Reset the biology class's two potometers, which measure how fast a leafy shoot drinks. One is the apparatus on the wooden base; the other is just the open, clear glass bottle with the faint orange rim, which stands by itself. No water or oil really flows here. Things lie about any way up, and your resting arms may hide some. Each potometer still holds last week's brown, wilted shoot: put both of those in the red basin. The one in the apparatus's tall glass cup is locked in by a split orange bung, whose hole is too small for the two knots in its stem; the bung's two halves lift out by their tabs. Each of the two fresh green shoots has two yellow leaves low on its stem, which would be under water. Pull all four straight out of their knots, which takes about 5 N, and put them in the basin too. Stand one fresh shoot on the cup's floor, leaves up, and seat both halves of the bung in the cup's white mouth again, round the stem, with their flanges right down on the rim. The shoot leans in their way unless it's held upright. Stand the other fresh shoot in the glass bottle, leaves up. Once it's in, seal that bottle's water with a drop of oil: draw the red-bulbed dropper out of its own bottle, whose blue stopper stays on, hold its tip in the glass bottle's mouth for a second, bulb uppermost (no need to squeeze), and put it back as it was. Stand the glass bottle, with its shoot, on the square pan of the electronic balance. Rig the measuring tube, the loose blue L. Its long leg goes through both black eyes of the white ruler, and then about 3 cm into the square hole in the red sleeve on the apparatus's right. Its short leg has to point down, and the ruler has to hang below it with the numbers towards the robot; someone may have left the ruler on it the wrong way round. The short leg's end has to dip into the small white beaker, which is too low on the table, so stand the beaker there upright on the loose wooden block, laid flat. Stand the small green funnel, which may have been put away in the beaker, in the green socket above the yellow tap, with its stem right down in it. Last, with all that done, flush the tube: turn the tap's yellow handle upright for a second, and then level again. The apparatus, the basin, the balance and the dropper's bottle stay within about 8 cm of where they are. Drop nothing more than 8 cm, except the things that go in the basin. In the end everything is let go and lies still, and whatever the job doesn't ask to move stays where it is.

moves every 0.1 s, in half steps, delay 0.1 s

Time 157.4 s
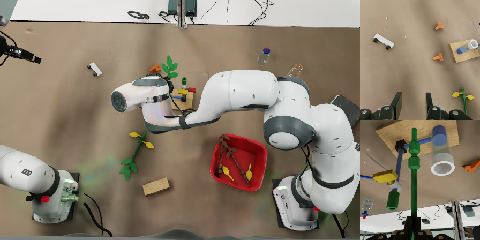C565 R487728405538564567412502547007e571651328 L365692402546585524585465460036e340630265

R492502502506504502493 L493510462494510494500
R493502503506504502493 L496510462494510494500
R493502503506504502493 L500510462494512494500
R493502503506504502493 L506510466494512491500
R493502500506504502493 L510512466494512491500
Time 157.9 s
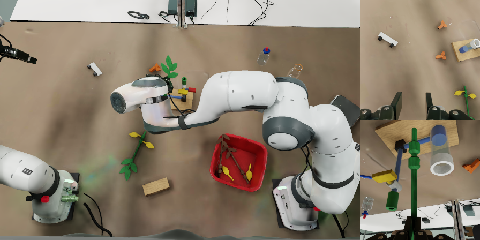C565 R486728406538563567412502548007e571651328 L362691401545586525586466461036e341630264

R493502500506504502493 L513512468494512491500
R493502500506504502493 L515512469495514492500
R494502501506504502493 L516512468495514492500
R494502501506504502493 L516512468495514492500
R494502501 L516512468494512491500
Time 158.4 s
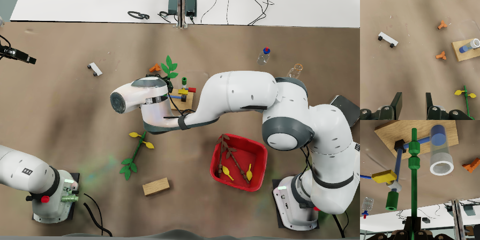C565 R486728406538563568412501548007e571652328 L361691401546585525585466461036e341631264

R494500501 L516512468494512491500
R496500502 L516512468494512491500
R496500502 L515512469494512491500
L515512469494512491500
L515508474495510492500
